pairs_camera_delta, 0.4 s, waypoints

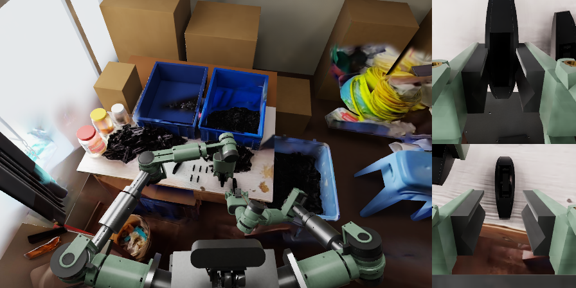R 93 226 1222, -2 -19 98, 100 -1 2, 30. L 34 167 1262, -2 57 82, 99 11 -5, 18. Camera 1188, 1 -56 -83

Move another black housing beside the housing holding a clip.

R: position x=+0 y=+0 z=+0 grip=+2 | L: position x=+12 y=+6 z=+1 rotation rx=+0.1 ry=+1.1 rz=+1.7 grip=-4
